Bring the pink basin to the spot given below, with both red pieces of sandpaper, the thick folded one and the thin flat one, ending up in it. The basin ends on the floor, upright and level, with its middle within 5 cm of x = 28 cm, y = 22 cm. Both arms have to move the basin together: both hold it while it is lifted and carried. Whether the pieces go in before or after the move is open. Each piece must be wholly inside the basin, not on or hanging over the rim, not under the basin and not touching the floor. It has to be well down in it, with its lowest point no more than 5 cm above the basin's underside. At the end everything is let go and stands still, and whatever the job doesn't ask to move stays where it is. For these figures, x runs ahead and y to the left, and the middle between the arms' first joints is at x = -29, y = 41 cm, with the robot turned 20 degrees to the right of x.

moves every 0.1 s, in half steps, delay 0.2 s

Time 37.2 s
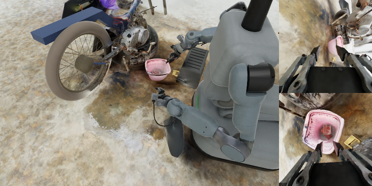C553 R555744518459591509584534543035e673650498 L521741441471554579513420559052e605684318

R520516533488504501500 L520504569499508488500
R513510525492504502500 L513502551502506492500
R513512525492504502500e498466530 L513502549502504492500
R513512525490504503500e494458540 L517508559499504488500e449510523
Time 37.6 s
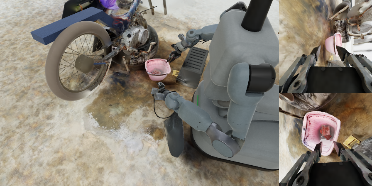C553 R557746522457590503584539539039e673645502 L524742452477556580508419559052e598687323

R522516533490502501500 L522502573501506488500e437512527
R517514521492502500500 L512504547498506494500
R515512527492504500508 L513510549500504492500
R513512527488504505508e486464537 L513516561499504490500e452506535
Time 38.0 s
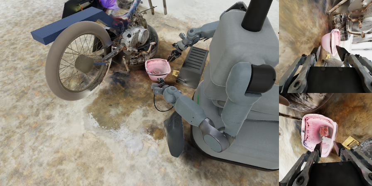C553 R559747525455589497583543535039e673640507 L527742463483556581504418558052e591689329

R516514535488506505506e482456545 L513516565500504492500e442504535
R521516525494502498500 L506514542
R519514515494502498505 L504520534500502498500
R511508513492502500500e483474529 L498524530e457498516
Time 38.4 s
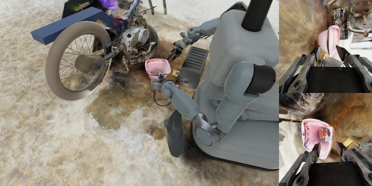C553 R561749531452587491582548529047e670634513 L530744476489557581501418557052e583690336

R509508518494502500500e478466535 L495522528e450496511
R511510515496500500500 L497520520
R513510509 L499518518
R508508508496502500500e483476523 L499512516
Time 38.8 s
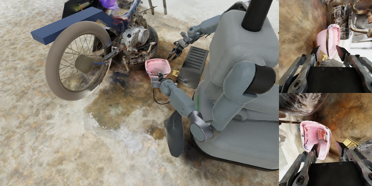C553 R562750534451586488582551526051e667630517 L530748482490557582500418557052e576690340

R502502506e479468529 L497508512e468494504
R510506505 L498508508e464494498
R510508503 L498508506
R506504506498502500500 L500508506
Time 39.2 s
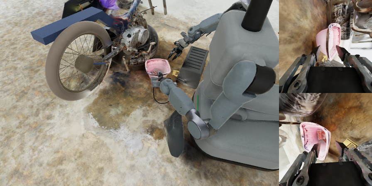C553 R563751535450586486582552525051e665627521 L530750485490557582500418557052e573690342

R502502506e481476521 L498506508
R500502506498502500500e475472527 L499504510e474494503
R508506502 L498504504e476494499
R510506499 L498504498
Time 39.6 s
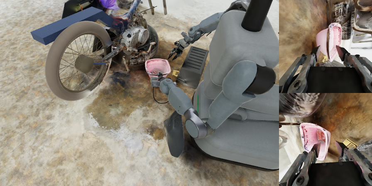C553 R563751536449585486582553523051e663625523 L530751487490557582500418557052e571690343

R504502500 L498504498
hold
hold
hold
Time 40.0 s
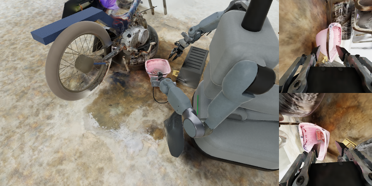C553 R564752536450586485582552523051e662623524 L530752487490557581500418557052e568689343

hold
R488518499 L497512512
R474536497 L495522526
R466540496 L496526534498502498500
R464540498500498502500e464538510 L494528532e472494538
R464542498e466544504 L492528532e470492536
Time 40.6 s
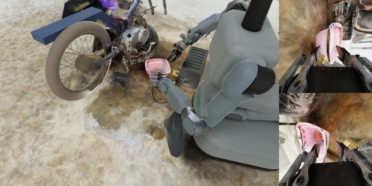C553 R561756536450586485582552523051e659627525 L529754490490557581500418558052e567689347

R468542498 L494530530
R478524499 L499518520
R484518499 L499514514
R486518501 L497514516e479492517
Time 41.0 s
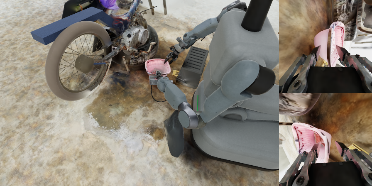C553 R556764535450585485582552524051e654635525 L528759496491557581500418558052e563688354

R488516497e484510505 L499510516e475490515
R492510498e484502509 L499508510
R494504500500498500460 L502504506498500500460
R496500500500500500460 L502500504500500500460
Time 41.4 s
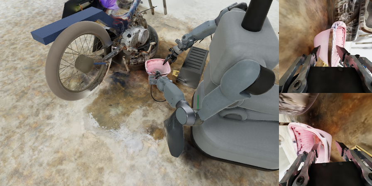C553 R553768534450585485582552523051e652639525 L527761499491558581500419558052e560687357

R498498502500500500460 L502498504500500500460
R500500502500500500478 L502498504500500500475
R500500502500500500479 L502498502500500500475
R500500502500500500479 L502498502500500500475
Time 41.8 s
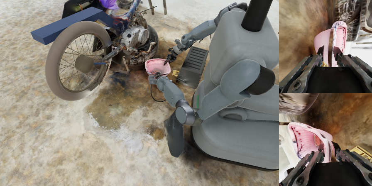C553 R552768534450585485582552523022e651638525 L527762500491558581500419559026e559687358

R500500502500500500479
R500490502 L502488502
R500480502 L502476502
R496464502 L500462502
R488452505 L492450504e477492483
R484464505 L488460507e477492489
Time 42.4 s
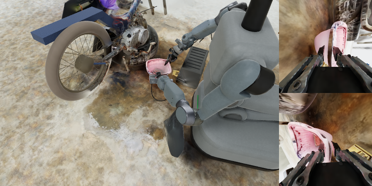C553 R554767534451586484583551523021e651637526 L529762499491560580500420560024e560687357

R484482503 L488476507
R488490503 L492488504
R488492503 L492488504
R488490503 L492488504
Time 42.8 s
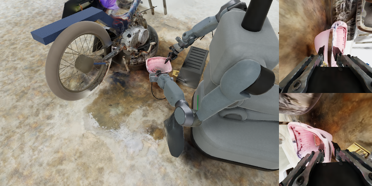C553 R554762534451586484583551524021e652632528 L528757499491559580500420560023e557686355

R488492503 L492490504
R490492503 L494492504
R494496502 L498494502
R494496502 L498496502
R496498500
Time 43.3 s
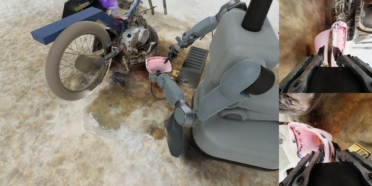C553 R553762534451586484582552524021e652632528 L528756500491559580501420559024e557686355

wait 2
R495496486 L497498486
R492496470 L494496470
R489494446 L491496448
R488494433500496498490 L492496432500498500490
